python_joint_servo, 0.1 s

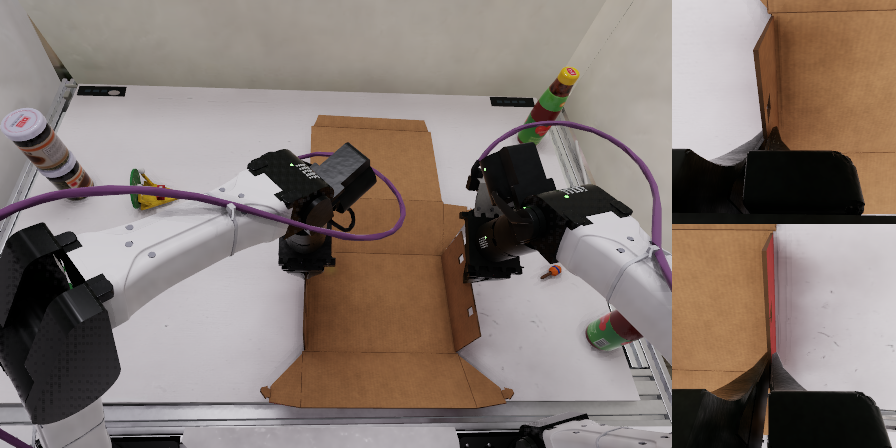R joints 13 81 59 -50 0 14, 263 -235 98, 30 7 -95, -1 -100 -8, 2. L joints -47 112 94 -62 -11 -45, 273 25 93, 26 1 -97, -1 -100 -1, 2. Camera -1 5 702, 51 -4 -86, -2 -100 4
right.servo_j([0.225, 1.410, 1.032, -0.872, -0.008, 0.250])
right.gripper.move(0.002)
left.servo_j([-0.828, 1.961, 1.648, -1.079, -0.192, -0.792])
left.gripper.move(0.002)

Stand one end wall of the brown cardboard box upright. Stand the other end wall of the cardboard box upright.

right.servo_j([0.402, 1.490, 1.086, -0.890, 0.095, 0.411])
right.gripper.move(0.000)
left.servo_j([-0.750, 1.847, 1.470, -0.997, -0.175, -0.705])
left.gripper.move(0.000)
